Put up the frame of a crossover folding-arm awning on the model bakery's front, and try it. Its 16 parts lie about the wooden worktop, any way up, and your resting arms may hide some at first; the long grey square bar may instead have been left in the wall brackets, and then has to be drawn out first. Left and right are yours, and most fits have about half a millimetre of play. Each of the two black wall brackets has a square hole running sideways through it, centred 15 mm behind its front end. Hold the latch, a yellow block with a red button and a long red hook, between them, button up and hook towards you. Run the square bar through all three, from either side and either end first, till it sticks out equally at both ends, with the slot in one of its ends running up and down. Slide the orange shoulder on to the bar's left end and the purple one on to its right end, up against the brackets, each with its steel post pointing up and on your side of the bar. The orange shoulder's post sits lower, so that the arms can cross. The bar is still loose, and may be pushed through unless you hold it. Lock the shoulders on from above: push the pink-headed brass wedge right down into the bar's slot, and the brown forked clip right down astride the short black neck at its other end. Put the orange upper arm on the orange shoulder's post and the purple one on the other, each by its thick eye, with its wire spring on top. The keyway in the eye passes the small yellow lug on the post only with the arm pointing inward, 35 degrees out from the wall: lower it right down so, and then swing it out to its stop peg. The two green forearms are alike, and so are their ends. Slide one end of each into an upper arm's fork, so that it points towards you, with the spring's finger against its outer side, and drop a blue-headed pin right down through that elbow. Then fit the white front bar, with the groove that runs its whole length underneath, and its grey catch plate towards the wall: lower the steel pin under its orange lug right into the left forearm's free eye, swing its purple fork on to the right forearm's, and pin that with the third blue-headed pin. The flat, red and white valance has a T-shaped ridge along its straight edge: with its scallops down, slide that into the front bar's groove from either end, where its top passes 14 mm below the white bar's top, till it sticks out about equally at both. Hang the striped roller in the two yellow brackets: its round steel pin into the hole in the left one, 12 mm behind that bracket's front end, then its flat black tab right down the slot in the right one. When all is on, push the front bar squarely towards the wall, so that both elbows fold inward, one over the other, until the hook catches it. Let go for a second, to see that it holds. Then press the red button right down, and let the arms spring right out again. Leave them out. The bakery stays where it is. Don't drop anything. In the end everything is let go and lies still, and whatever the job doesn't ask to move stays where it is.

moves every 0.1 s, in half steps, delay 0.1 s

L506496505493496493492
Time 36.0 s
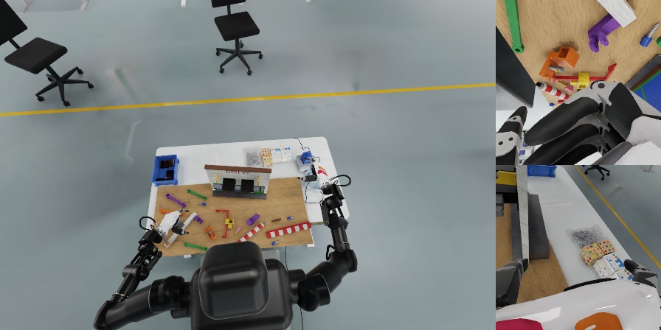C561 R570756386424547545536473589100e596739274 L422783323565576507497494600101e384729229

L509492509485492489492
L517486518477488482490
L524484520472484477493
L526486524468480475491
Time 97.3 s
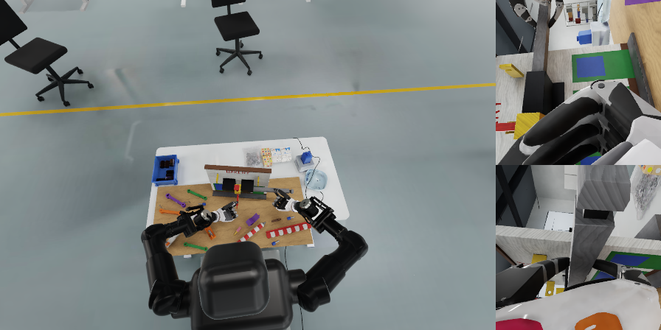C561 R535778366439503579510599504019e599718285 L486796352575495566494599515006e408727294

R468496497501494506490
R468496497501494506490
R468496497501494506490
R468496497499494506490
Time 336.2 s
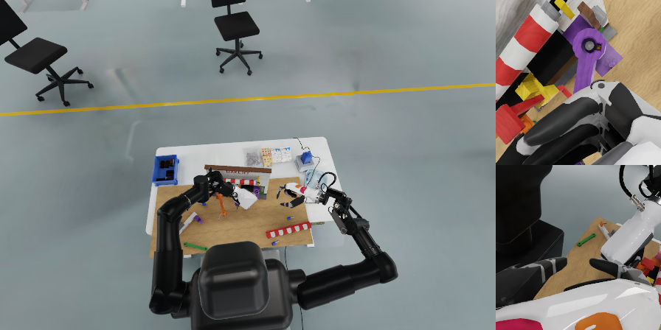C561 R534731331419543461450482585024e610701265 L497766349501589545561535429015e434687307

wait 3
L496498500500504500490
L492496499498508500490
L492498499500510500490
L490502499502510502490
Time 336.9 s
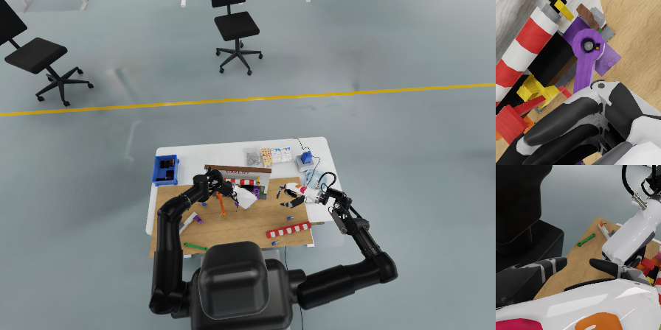C561 R534731331419543461450482585024e610701265 L496765349504589545559535427015e434688307

L492502495500498502490
L497504490498490502490
L495504492500490504490
L497502492500488504490
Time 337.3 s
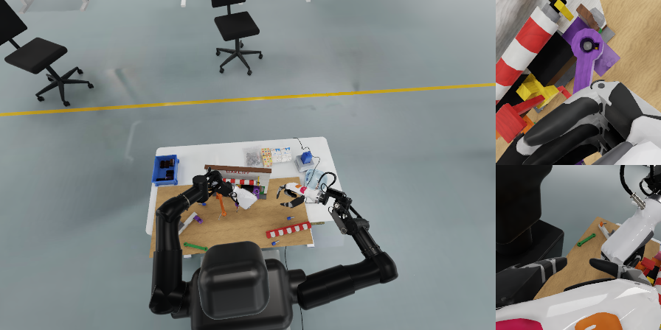C561 R534731331419543461450482585024e610701265 L497765348503589546561535428015e433687307

L499502492498486502490
L499502494498490502490
L496502502500500500490
L494502505500506500490
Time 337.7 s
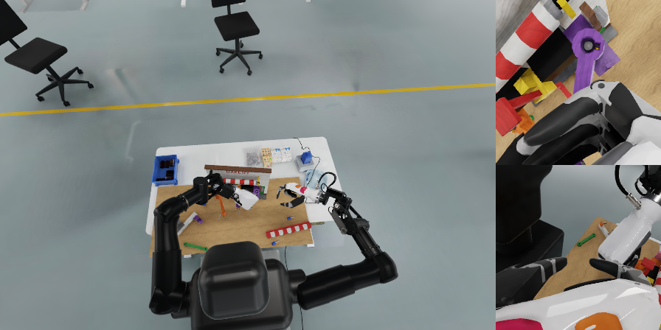C561 R534731331419543461450482585024e610701265 L497765348499589545565535433015e433686307

L495502506e510500501
L495502506500506502490e512500501
L497500508502510504490
L497500506
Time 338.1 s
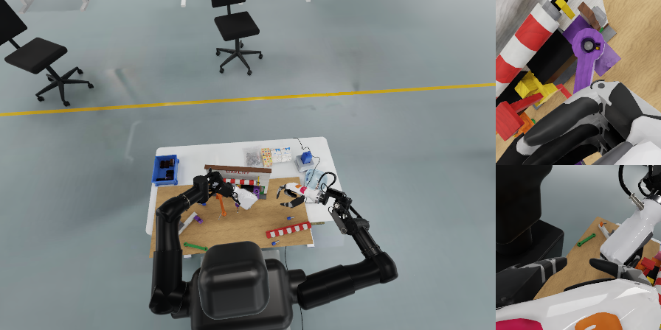C561 R534731331419543461450482585024e610701265 L497765348501589545562534429015e434686307

hold
hold
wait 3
L500496502498500502490
L500492502494500501490
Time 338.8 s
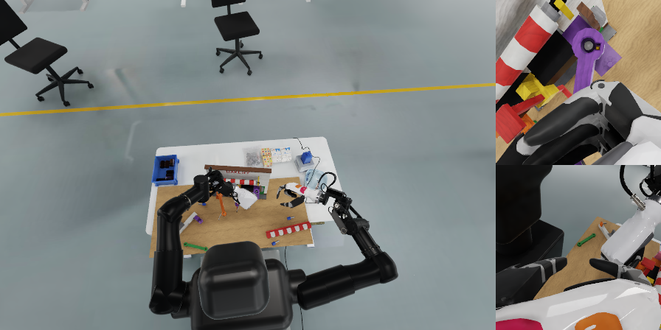C561 R534731331419543461450482585024e610701265 L497765349501590545560535428015e435687307

L500490502492502503490
L502488500501500506490
L502492500
L500496500
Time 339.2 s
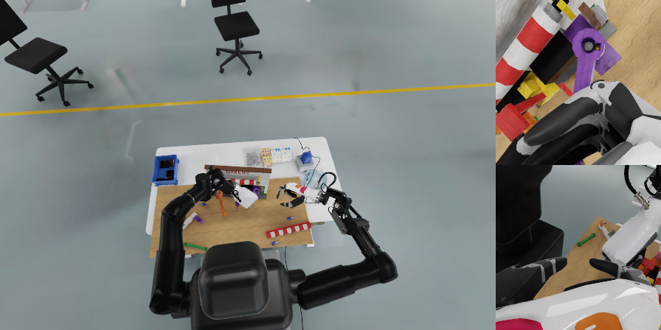C561 R534731331419543461450482585024e610701265 L497764349499591542561534428015e439684307

hold
hold
L500492502498504500490
L500490500502502500490
L500492500
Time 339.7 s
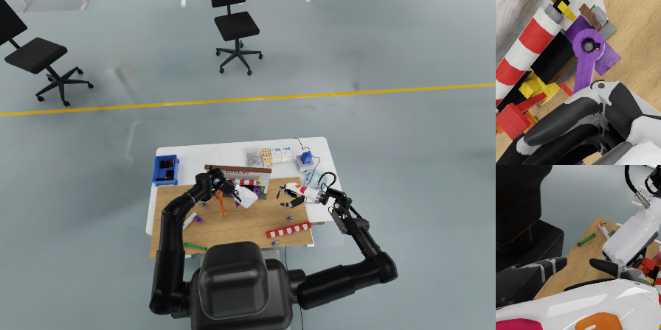C561 R534731331419543461450482585024e610701265 L497764349499591542561534428015e440684307

L498496502
hold
hold
L498496502496502502490
L496496502498498500490
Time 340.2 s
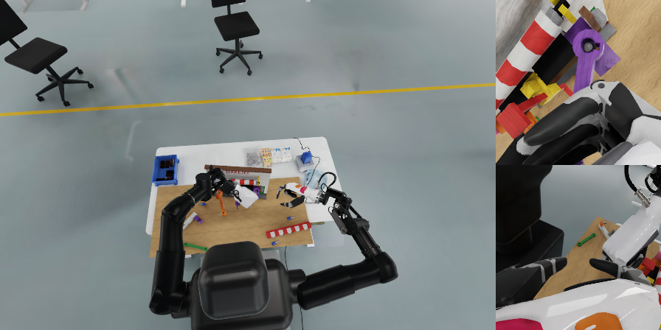C561 R534731331419543461450482585024e610701265 L497763349499591542561534428015e440683306

L496496502
L496498502
L496498502
L496500502
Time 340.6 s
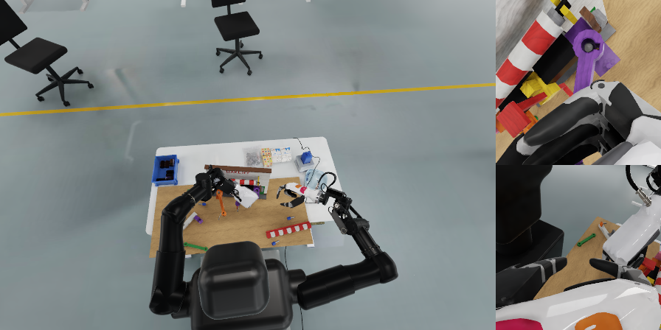C561 R534731331419543461450482585024e610701265 L497763349499591542561533429015e440683306

L496500502
L496500502
L496500502
L496500502
L496500502
L496500502
L496500502
L496500502
L496500502
L494498503498504504490
L492496501502502502490
L494496501
L494498501
L494498501
L492498501
L492498501
L494498501
L494498501
L494498501
L494500501
L494500501
L494500501
L494500501
L494500501
L492502501502504500490
L490506503502508496490
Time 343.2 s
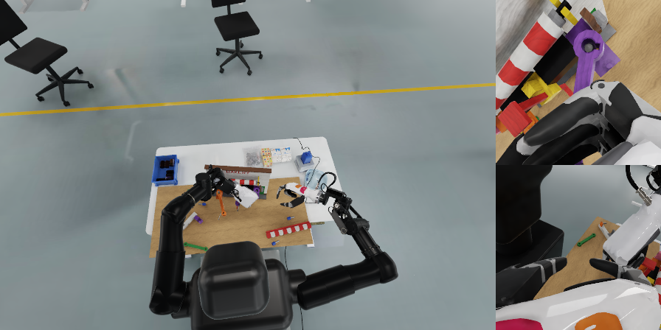C561 R534731331419543461450482585024e610701265 L497762349500590543560535428015e439683306

L490506503
L490508503498502496490
L490510503502504498490
L490512503
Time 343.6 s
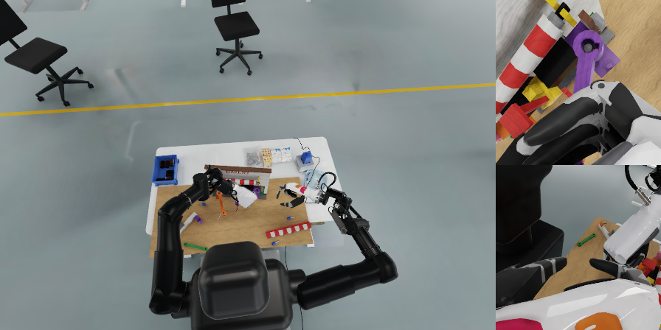C561 R534731331419543461450482585024e610701265 L497763349504589545558535427015e436685307

L492512501498500498490
L492512501
L492512501500500498490
L494510501
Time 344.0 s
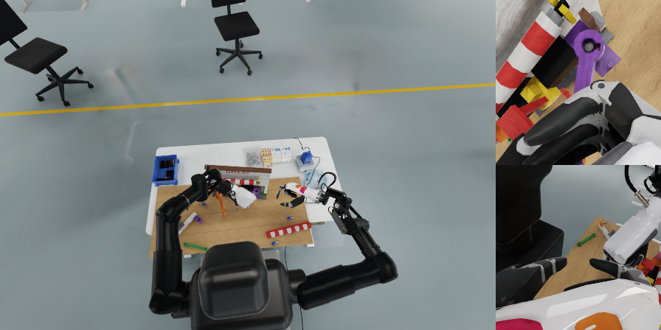C561 R534731331419543461450482585024e610701265 L496764349506589546558534426015e433688307

L496510502
L496510500
L496510500
L496508500
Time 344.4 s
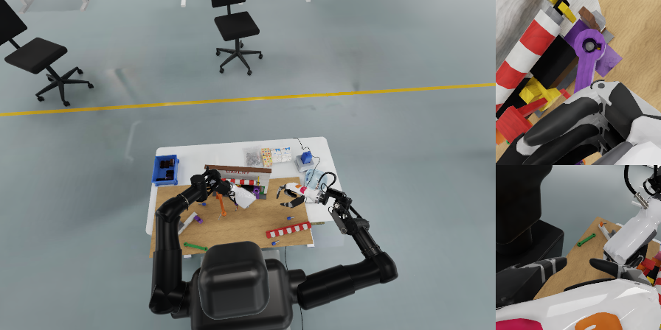C561 R534731331419543461450482585024e610701265 L496765350507589546558534426015e432690308

L496506500
L496506500
L496506500
L496506500
L496504500
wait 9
R496506502494506503500 L496500502500500500514
R492512503487510509500 L494498501500500500507
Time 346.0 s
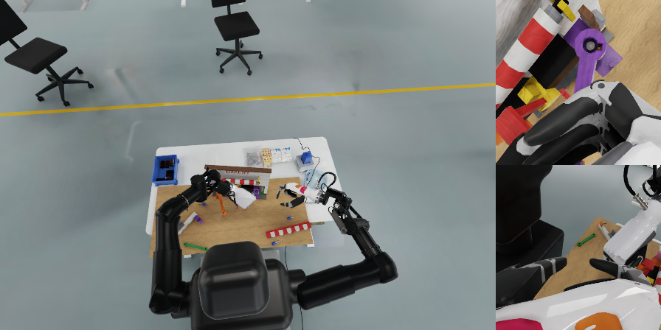C561 R534731331418542461451483585024e610701265 L496766350507589546558533426015e432690308

R488524503479516514505 L494500499500498500511
R483532507472522520505 L496498500500500500508
R478540504466526523505 L500496498500502498508
R476542504462528525505 L508494499500500496507
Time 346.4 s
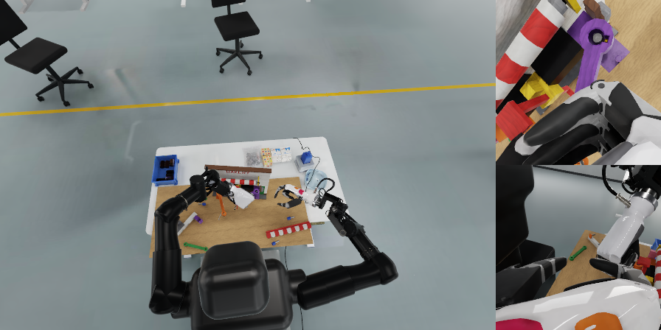C561 R531735333409526468465492593025e611703264 L494766350505589546558535426019e431690308

R474542502460528525505 L506486497501500494505
R474542504462528525505 L507478493503502492500
R474542504462528527506 L503470494505502492500
R474542504462528527505 L505464494505502492500
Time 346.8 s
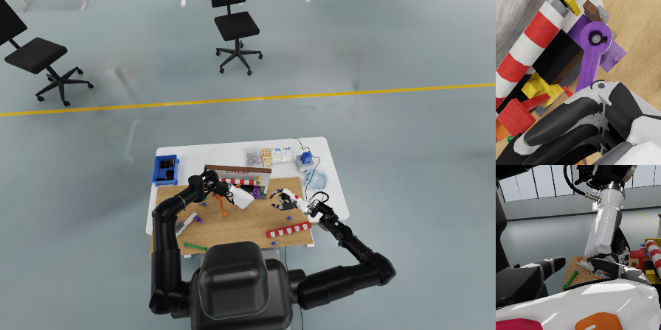C561 R527741334401504483484511598027e611706264 L494765349508588547559534427022e429690307

R472540504462528527505 L502460496505500490500
R472540504462528527505 L503458494505500488500
R472540504462528527506 L497464494499492488500
R470540503464528527505 L492470495493484487500
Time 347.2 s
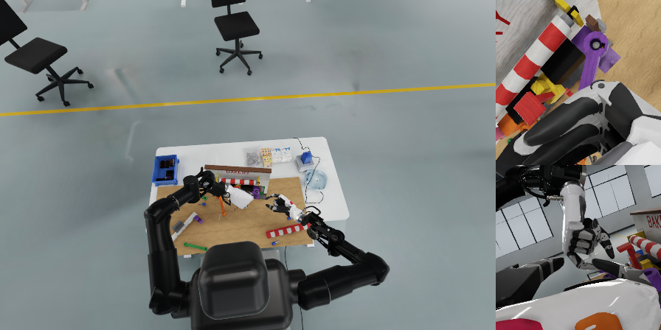C561 R521750336403481511503540592031e609715265 L494758347513586549561532428022e423685305

R470538503464528527505 L486480497489472483500e465484487
R470536503461526529500 L484486499486466479500e457492484
R469536505463528529500 L480490498484462479500
R467534505464528527500 L476498500480458476500
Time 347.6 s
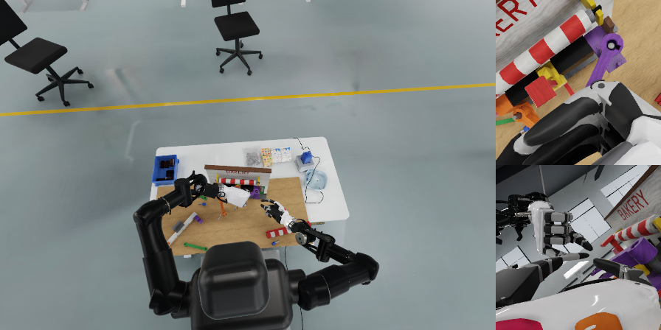C561 R516757338413470539511565576033e606726267 L490755347514589544578518440022e416684303

R465534505464528527500 L474502498480460476500
R467532509463528529500e454578496 L474504498480460476500
R467530509465526529500 L478504496482462476500e446532475
R469530509468526525500 L480504498484464479500e448534475
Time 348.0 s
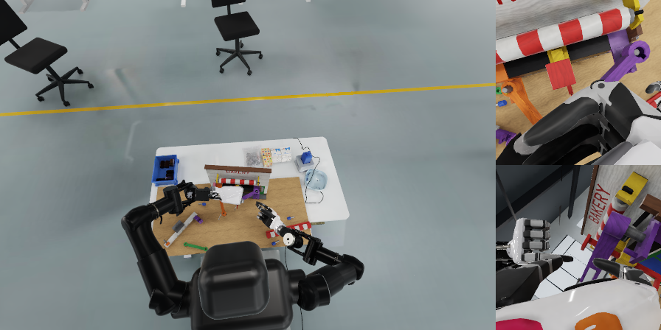C561 R510763341428468562512582556033e600739267 L486756347516592536592499462022e407686299

R471526510472522522500 L478508496483468482500
R473520510476518520500e459534514 L484504497487474485500
R479512514483514515500e471514528 L490498499491482487500
R480504518489510509500 L492498499493486491500
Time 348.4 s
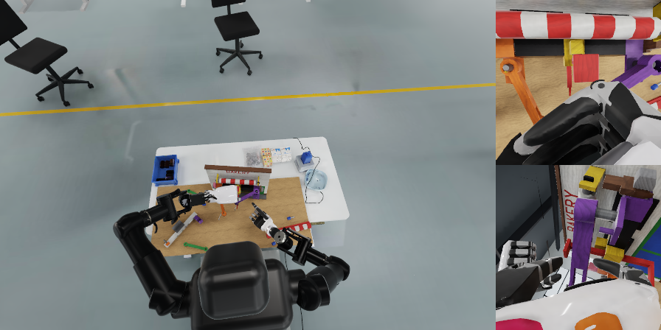C561 R505769343446474580504594533033e590750268 L481758347520593530598483486022e399691295

R487500513494506503500 L498496500497492494500
R494498503e497496514 L502494498
R498498502 L504494500
L506492501
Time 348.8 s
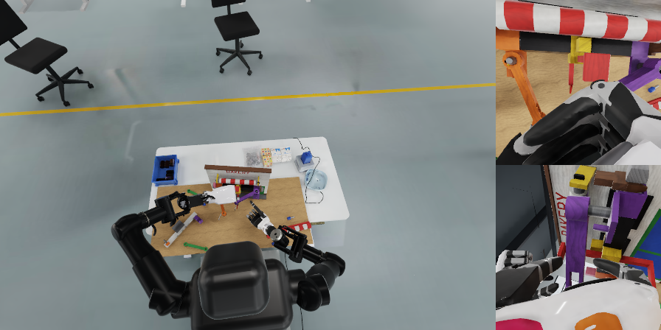C561 R503770345450476583503596529033e587751271 L480758347521593529598480492022e398692294

L506492501
L506492501
L504496500
L502496500
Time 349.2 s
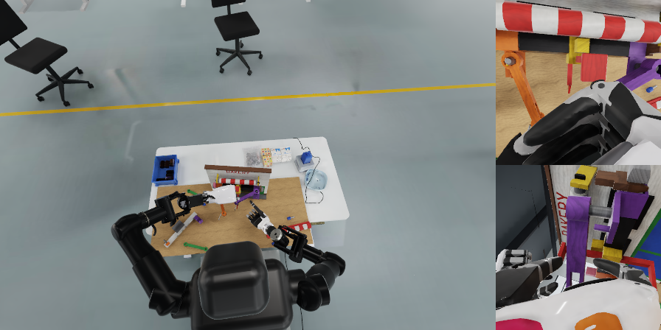C561 R503770345450476583503596529033e587751271 L480758347522593529598480491022e398692294

hold
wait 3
R493494509500504504500
R488492519501508506500
R488492517502506504500
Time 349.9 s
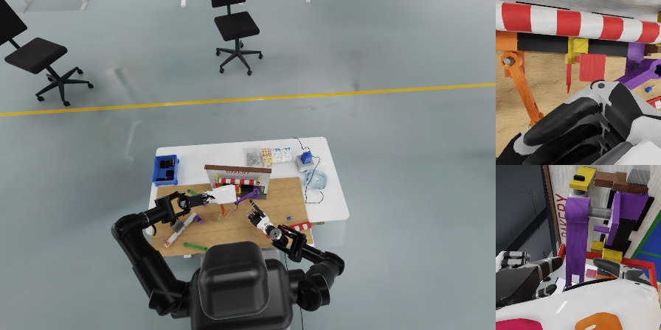C561 R502769347452476584503596529033e586751272 L480757347522593529597479491022e398692294

R489494513e494490526
R491492513500502502500e499484530
R495490516
R495494512
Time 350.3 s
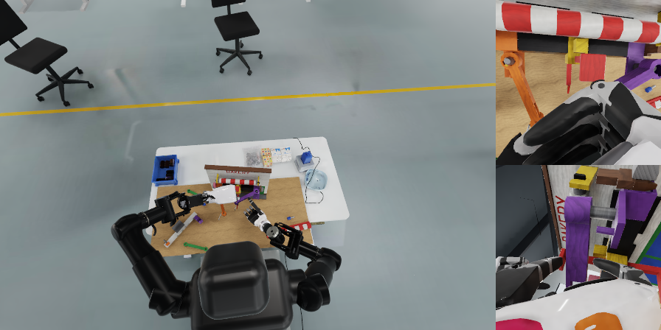C561 R500768350455475585501596529033e583751276 L480757347522593529597479491022e398692294

R493496511
R491496511
R493496507e500484522
R496498502500502502493e502484518
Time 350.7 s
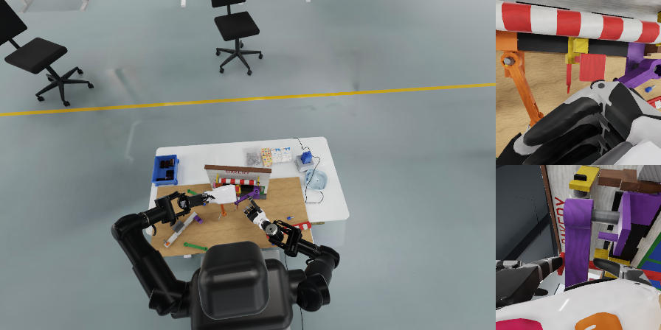C561 R499767352455475585501596529033e582750278 L480757347522593529597479491022e398692294

R502496504502502500493
hold
hold
hold
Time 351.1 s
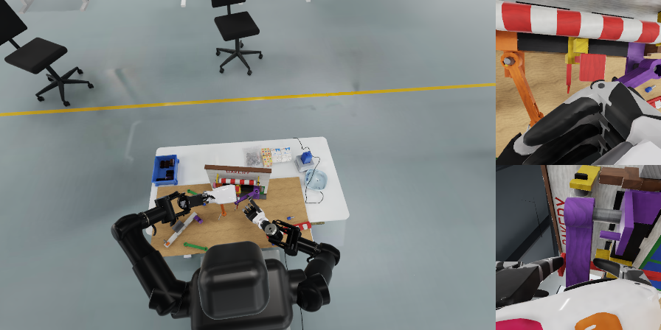C561 R499767352456474586501596530032e582749280 L480757347522593529597479491022e398692294

hold
R500500500500500500471
R500500500500500500471
R500500500500500500480
R500500500500500500480
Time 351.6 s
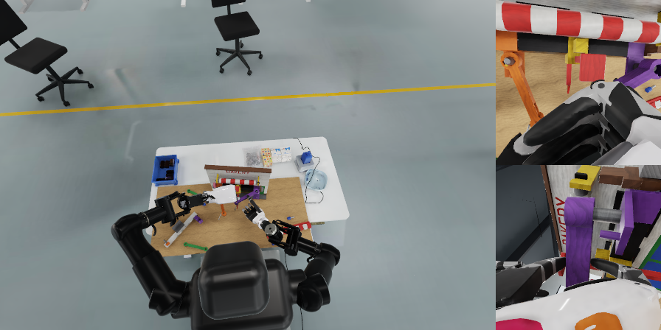C561 R499767352456474586501596530024e583749280 L480757347522593529597479491022e398692294

R500500500500500500480
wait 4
R500500500498498500490
hold
R500498498498498502490
R500498498498496504490e513480511
R502498500498496504490e515474515
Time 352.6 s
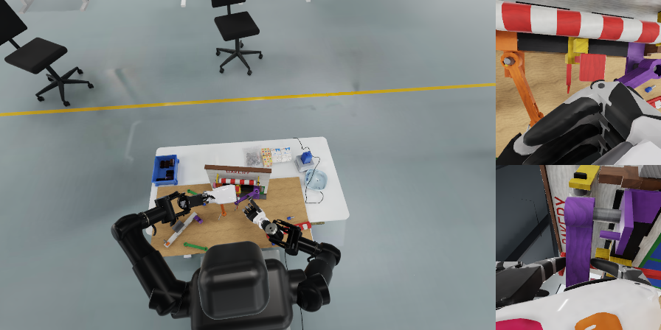C561 R499767352455475586501596529024e583748280 L480757347522593529597479491022e398692294

R502498500498496502490
hold
R500498500498498504490
R500496498495496506490e513476513
